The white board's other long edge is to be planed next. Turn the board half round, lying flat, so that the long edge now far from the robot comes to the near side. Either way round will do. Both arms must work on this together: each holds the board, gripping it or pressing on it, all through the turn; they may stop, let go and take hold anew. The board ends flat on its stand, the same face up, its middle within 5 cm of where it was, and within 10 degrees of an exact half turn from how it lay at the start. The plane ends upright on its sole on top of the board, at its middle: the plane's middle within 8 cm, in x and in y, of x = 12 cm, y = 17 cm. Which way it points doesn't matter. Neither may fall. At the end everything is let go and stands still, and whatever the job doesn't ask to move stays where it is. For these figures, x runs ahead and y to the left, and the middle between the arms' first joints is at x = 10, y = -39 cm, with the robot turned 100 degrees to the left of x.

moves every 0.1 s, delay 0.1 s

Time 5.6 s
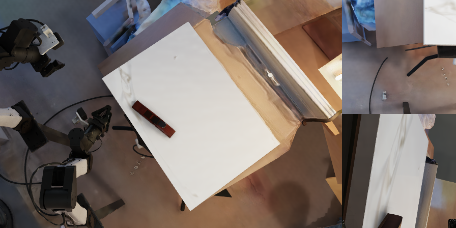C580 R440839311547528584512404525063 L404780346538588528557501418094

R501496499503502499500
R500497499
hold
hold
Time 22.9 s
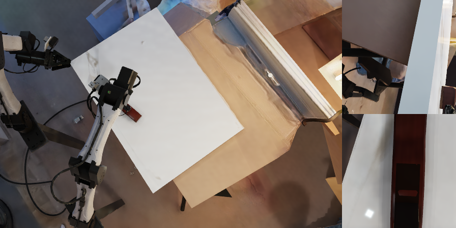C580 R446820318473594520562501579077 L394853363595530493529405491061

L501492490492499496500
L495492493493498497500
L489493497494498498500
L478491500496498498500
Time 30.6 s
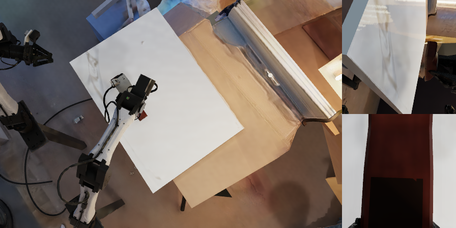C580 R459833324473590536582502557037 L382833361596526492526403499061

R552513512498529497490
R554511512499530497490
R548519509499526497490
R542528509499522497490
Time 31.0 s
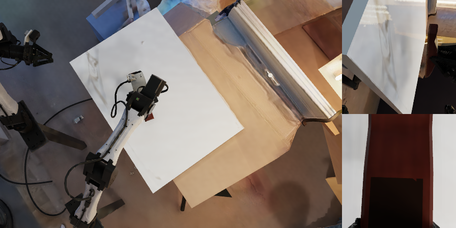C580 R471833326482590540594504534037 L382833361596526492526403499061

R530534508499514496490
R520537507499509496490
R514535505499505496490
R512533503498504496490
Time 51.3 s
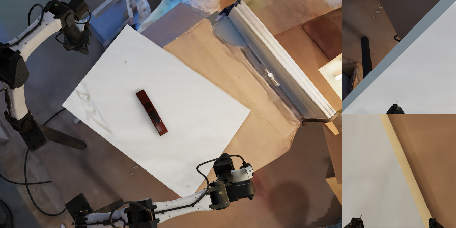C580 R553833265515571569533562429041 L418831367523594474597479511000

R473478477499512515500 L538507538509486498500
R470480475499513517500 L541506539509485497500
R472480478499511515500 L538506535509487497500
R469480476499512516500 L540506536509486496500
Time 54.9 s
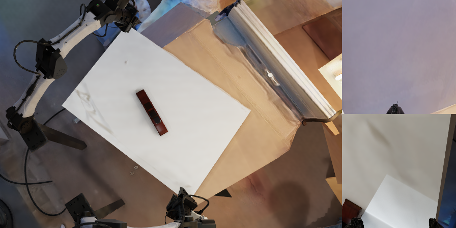C580 R509836233489578561436542435041 L468839405551583523554449567000

R497501500 L500493503
R497501500 L498498501
R497501500 L497502499
R498501500 L497502499
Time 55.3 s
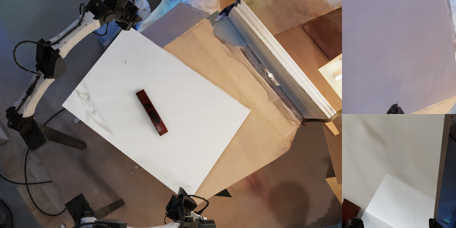C580 R508836233489578561436541435041 L469837406552582524553447566000

L497502499
L497502499
L498502499
L498502498
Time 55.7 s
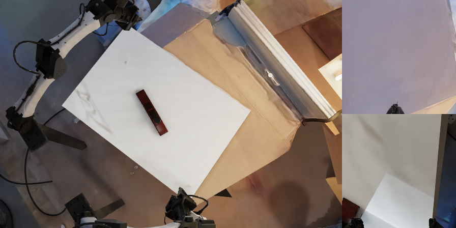C580 R508836233488578561435541435041 L469837406552582524553447566000

L498502498
L498502499
L498502498
R501509500500501501500 L499512497498500502500
R501518500501502501500 L499522497497500503500
R502526500 L498530497496500505500
R507530501 L497538497495500506500
R512531502501502497500 L497542497495500506500
R513532504501501497500 L497536497495500505500
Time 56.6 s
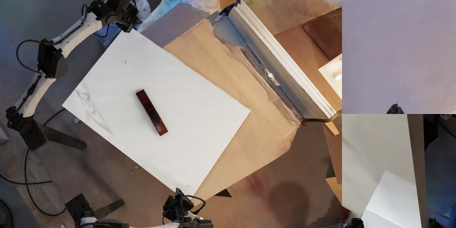C580 R506842232486578561433538436041 L468846405548585521555452568000

R513527504501501497500 L498524496497500504500
R513521505501501497500 L497518496498500503500
R512515505501501497493 L496513494497500504500
R511513506501500497493 L494512491496500505500
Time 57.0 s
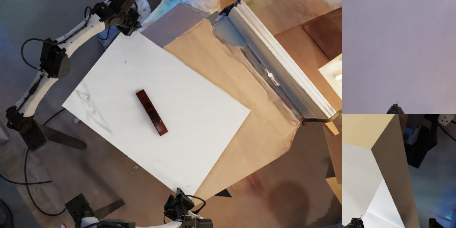C580 R507847232487578561433538437039 L467851405546587519556455570000

R511513507501500497489 L492512488495500505500
R511513509502500497492 L490515485494500506500
R512509512504499496495 L486520480492500509500
R514505516505498495500 L483519477490501511500
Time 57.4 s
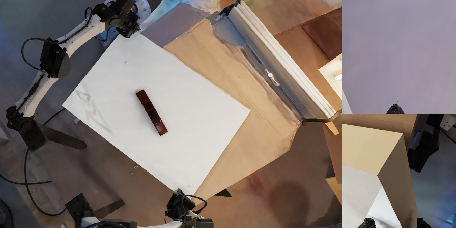C580 R508848232489578561433540437027 L466854403544588517557458571000

R515501520507498494504 L478521472488501513500
R518499523507498493500 L473525467485501516500
R519497523508498493505 L470528465484500517500
R520496523508498492500 L468530462482500518500
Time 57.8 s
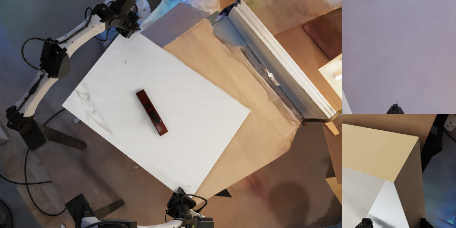C580 R509848233489578562433541438031 L465854403543589516557459571000

R521496526509497493500 L465530460480500518500
R522496528509496494500 L462530458478499518500
R525496531509495495500 L458528458476498518500
R525496533509495496500 L457526458475497517500
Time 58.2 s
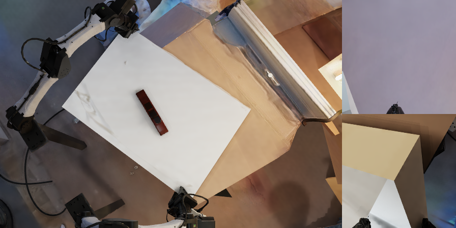C580 R511848235489577563434541437033 L463854402540590515558462572000

R525497534508494497500 L455523458474496517500
R524497535508494498500 L455520456473496516500
R523498536508493498500 L455517456472495515500
R522499536507493498500 L455515456472495514500
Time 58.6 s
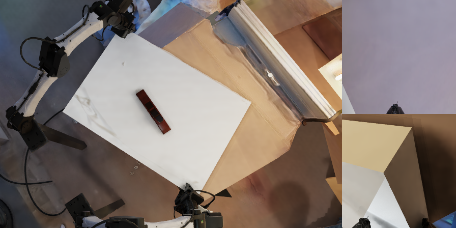C580 R516848238487577562435541436033 L459855402537592511555469577000

R520499537507493498500 L455512455472495514500
R519500537506493498500 L456510455472495514500
R518501537506492497500 L457507455473495513500
R517501537506492497500 L458505456474495513500
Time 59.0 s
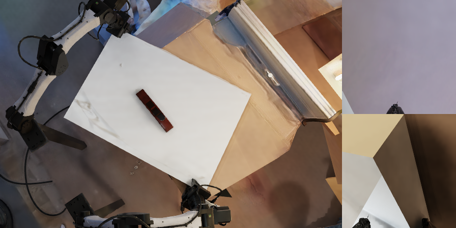C580 R522848242485578561438541433033 L453856400535594504551478583000

R515502537506492497500 L459503456474495512500
R514503538505491497500 L460500457475495512500
R513503538505491496500 L461499457475495511500
R512504539505490496500 L463497457476495510500
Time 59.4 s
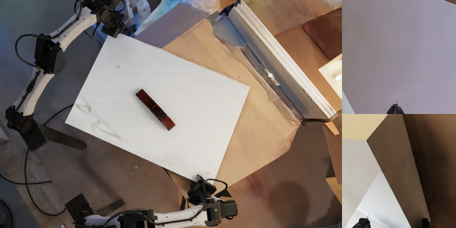C580 R527848246485579560442542430033 L448856399532595497547487587000

R511505539505490496500 L465495458476496510500
R510505539505490496500 L466494459477496509500
R509506538505490496500 L468493460478496509500
R507506538505490496500 L470492461479496508500
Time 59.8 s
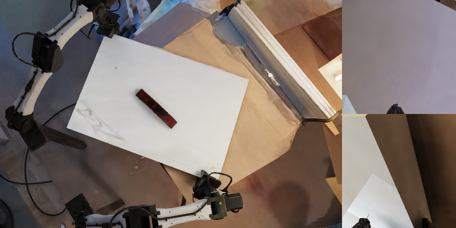C580 R532847251484580557448543426033 L441857396530595490541497591000

R506507538504490496500 L471490462479496507500
R505507538504490496500 L473488463480496507500
R506506539505490495500 L475488464481497506500
R507505540506490494500 L476487466483497506500
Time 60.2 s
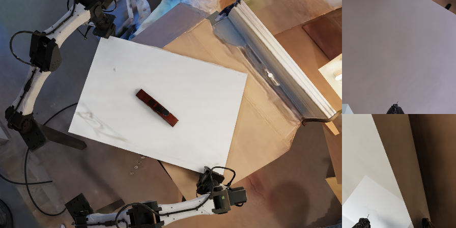C580 R535847254485582555452543423033 L438858395528595485538504593000

R504505537507491495500 L480487468485498505500
R501506533507492497500 L484486470486499505500
R499506521505495498500 L491484480491499502500
R500506511502497499500 L495482489495500500500
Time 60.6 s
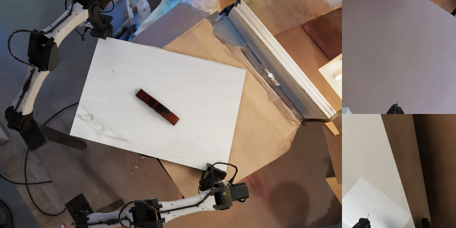C580 R537847256486583554457544421033 L435858393527595482535508593000

R499506500500498499505 L499479497498500498500
R499505490498499500505 L503475505501500496500
R497498485 L504467510504500495500
R499488483499498497500 L503464512504500494500
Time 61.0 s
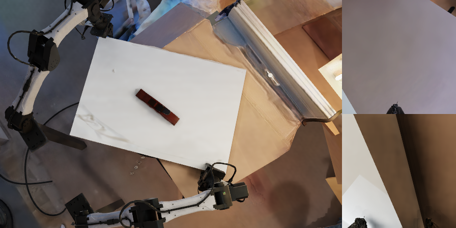C580 R536849255484583553456542421037 L437854396530594486535502593000

R499474484500498495500 L499461506503500494500
R500461487500498493500 L497456503502500494500
R501462494501498492500 L495466497500500496500
R502469500501498492500 L497467495500501496500
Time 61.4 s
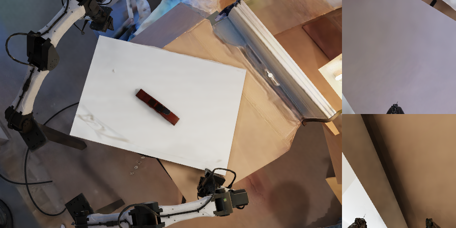C580 R535845250484583553455542421037 L437848400533594491534497594000

R503479502501498493500 L498472494499501496500
R502487502501498495500 L498473493499501497500
R502491502500498496500 L498474493499501497500
R502491502500498496500 L498474494499501496500
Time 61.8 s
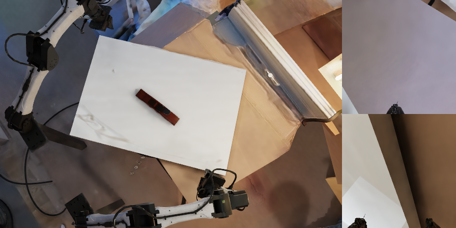C580 R535842250486583554457543421037 L437847399533594491534497594000

R503491502500498496500 L499475496500501496500
R503491502500499496500 L500481497500501497500
R503492501500499497500 L500491498
R503493501 L500501498
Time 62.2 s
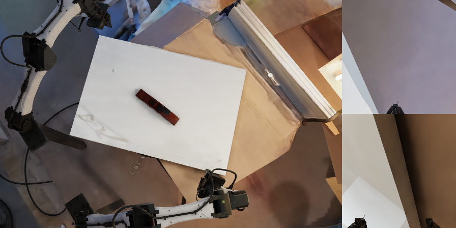C580 R535840250487583554458544421037 L437839399537593492535495594000

R502497501 L500506498
R502499501 L500506499
L500506500
L500506501
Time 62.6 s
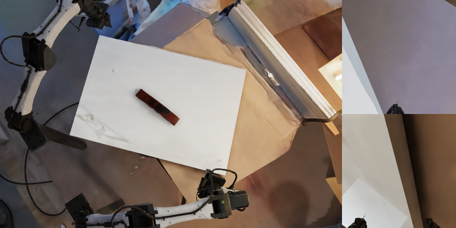C580 R536839250488584553459545421037 L437839398536593491535496594000

L500506501
L500506501
R499502500 L500506501
R500502500 L500506500
R500502500 L500505500
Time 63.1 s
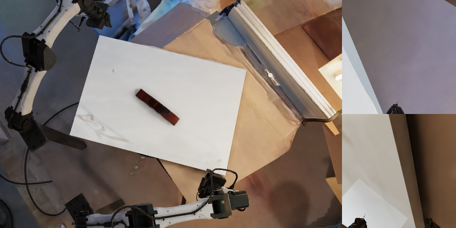C580 R536839250488584554459545421037 L437839398536593491535496594000

R500503500 L500505500
R499504500 L500505500
R499504500 L500505500
R494505504499498499500 L505506499500503498500
R489506509498496498500 L511507498500507495500
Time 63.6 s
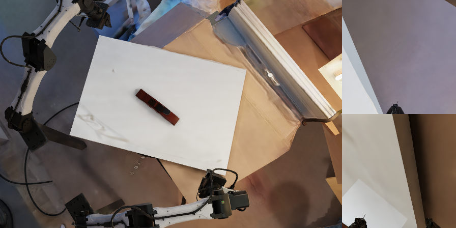C580 R536838250488584553459545421037 L437839398536593491535496593000

R479507516496492495500 L520508495501512490500
R476501524495488489500 L529510493501517486500
R474498525495487484500 L534510492502520483500
R477498523496487482500 L537509490503522481500
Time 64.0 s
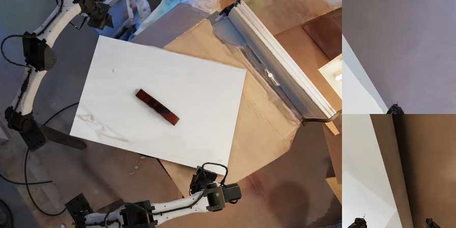C580 R525843254481586548464539415037 L440841397542590487544492590000

R490505514498491484500 L534512491503519484500
R503513508499495487500 L531514491502515487500
R511519504500498490500 L523522493500510492500
R510522503500499492500 L516528494499507496500
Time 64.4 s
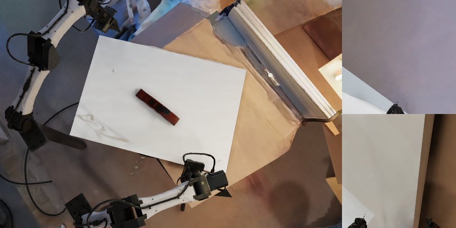C580 R518845259485589543477539411037 L446847395550584479556487582000

R510519503501499493500 L512524495499504497500
R509517504501499494500 L510518495499503498500
R508514505501499495493 L508513490498503500500
R506514505500499497493 L507510487497502501500
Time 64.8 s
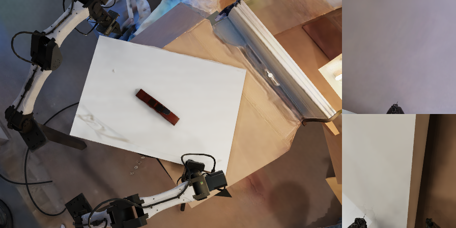C580 R520848259489589544479541411035 L447852395550584477558488581000

R504515507500499498491 L506512482496502501500
R503516508500499498494 L504514479495502502500
R504514512502499498500 L501507475493502503500
R504512515504498498500 L500496473492503504500
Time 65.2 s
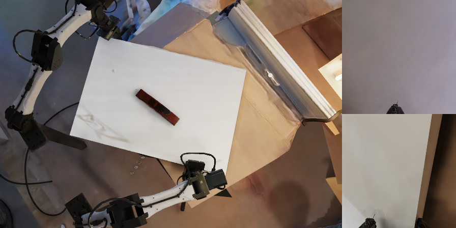C580 R520848260489589544480541411026 L446858391547584473559493581000

R505509521506498497504 L496494464488503506500
R505507526507497497500 L493494457485503509500
R506506528508497497505 L491494453483504510500
R506504530509497497500 L489494449481504511500
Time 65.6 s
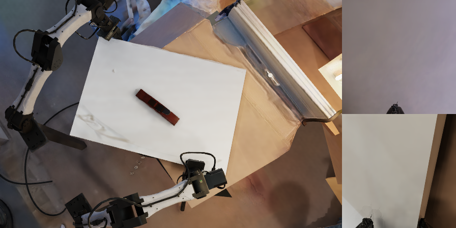C580 R520848260490590543480541411030 L446859391547584473558493581000

R508505530508496496500 L486493446480504511500
R510506531508495495500 L482491444479505511500
R512506533508494493500 L478489441478506511500
R512507533508492493500 L476488441479507510500
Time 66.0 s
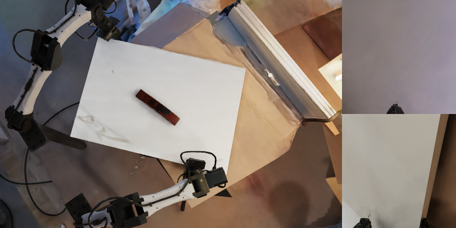C580 R521847261491590543482541410032 L445859390546584471559495581000

R512508534508491493500 L474487441479508509500
R513507536508489492500 L472485441480508508500
R512508537508488492500 L471484442481509507500
R512508539508488492500 L470483442482509506500
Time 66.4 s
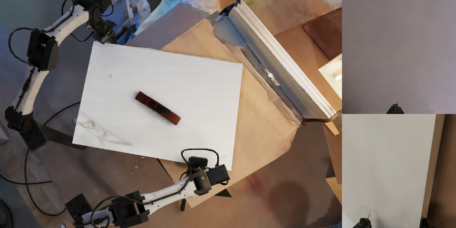C580 R525848263494591541488540409032 L440858385543583466561501579000

R511507540509487492500 L471482444483510506500
R511507541509487492500 L471482446484510505500
R510507543510486492500 L472481446485511505500
R509507543509486492500 L471481446486511505500
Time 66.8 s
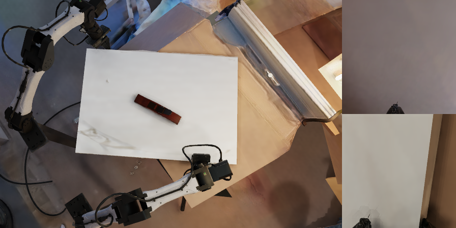C580 R529848266498592540498540408032 L432858377540582459567505574000

R509507544510486492500 L471480446487511505500
R508508546510486492500 L471480446488511504500
R508508547510485492500 L471480447489512504500
R507508549510485491500 L473479447490512503500
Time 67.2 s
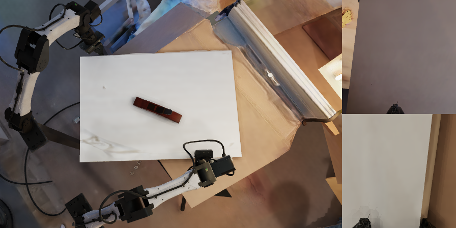C580 R533848269501592540507540409033 L426858370536581454572507569000

R507508550511485491500 L474480447491513503500
R506508551511485492500 L475481447491513503500
R505508553512485492500 L476482446491514503500
R504509554512484492500 L476482444491515503500
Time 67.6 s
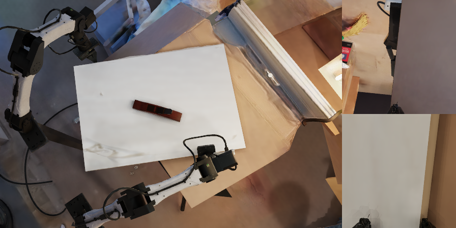C580 R537848274505591541518540410033 L420858362532582452578506562000

R503508554512484492500 L477482442492516502500
R502509555512485492500 L478482440492516503500
R501509556512485492500 L479482439493518503500
R500508556513485492500 L481482439493519502500
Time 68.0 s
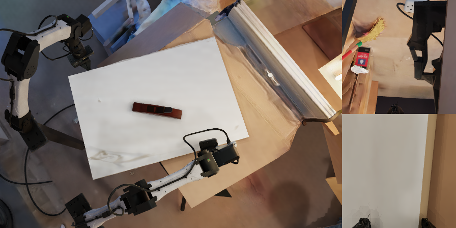C580 R541848280509589544529540413033 L414858353526582450585505552000

R499508558513485492500 L483482439494520501500
R497508558513484493500 L484482440494520501500
R496508559513484493500 L485482441495521501500
R494509559514484493500 L487483442496522500500
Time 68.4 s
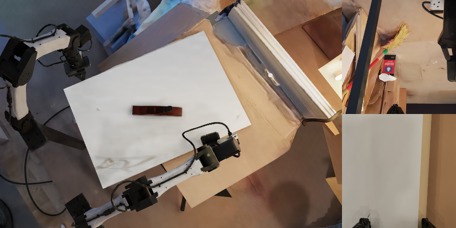C580 R545848288514586548540540418033 L408857341514585448594505534000

R491510558513485494500 L489483442497524499500
R490510557513485494500 L491483442497525498500
R487511550511487497500 L495482448495521497500
R484512543510488499500 L498483454493516496500
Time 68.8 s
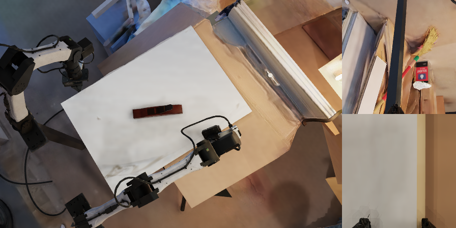C580 R547848295518583553548539422033 L405857331502587450599505513000

R482512537508489502500 L500484465492509496500
R481513533507490503500 L501485472492505497500
R490510525506493501500 L500487481495503498500
R499508516504496498500 L498489489498502500500
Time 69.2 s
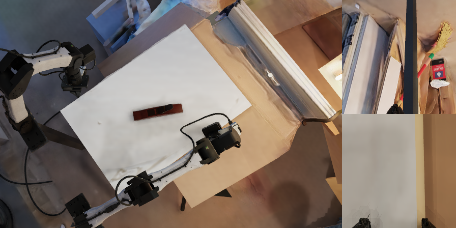C580 R548848297519581555551539424033 L405856326499587450600503504000

R509505507503499496510 L496489495500502500500
R517502498502500494510 L494489501502502501500
R518502498502500494506 L494489501
R519498495503500494500 L491480504
